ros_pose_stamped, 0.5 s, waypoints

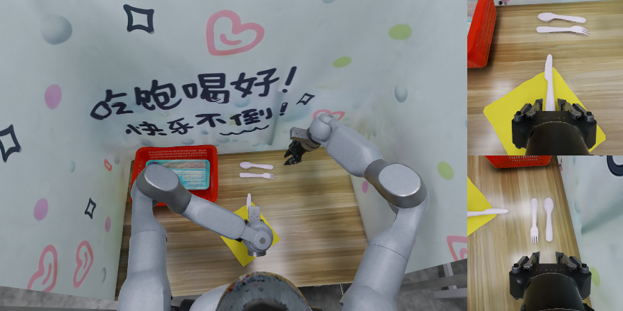R 619 -145 109, 6 31 -95, 100 -4 5, 34. L 372 -10 30, 43 3 -90, 8 -100 0, 32. Camera 29 36 1257, 46 3 -89, 6 -100 0
right_pose: {position: {x: 0.6188, y: -0.1448, z: 0.1087}, orientation: {x: -0.708, y: -0.688, z: -0.132, w: 0.092}}
right_gripper: {position: 0.0336}
left_pose: {position: {x: 0.3716, y: -0.0100, z: 0.0301}, orientation: {x: -0.975, y: -0.039, z: -0.219, w: 0.009}}
left_gripper: {position: 0.0317}

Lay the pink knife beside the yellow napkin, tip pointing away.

right_pose: {position: {x: 0.6186, y: -0.1447, z: 0.1085}, orientation: {x: -0.708, y: -0.688, z: -0.132, w: 0.093}}
right_gripper: {position: 0.0344}
left_pose: {position: {x: 0.3793, y: -0.0089, z: 0.0115}, orientation: {x: -0.975, y: -0.039, z: -0.220, w: 0.010}}
left_gripper: {position: 0.0324}
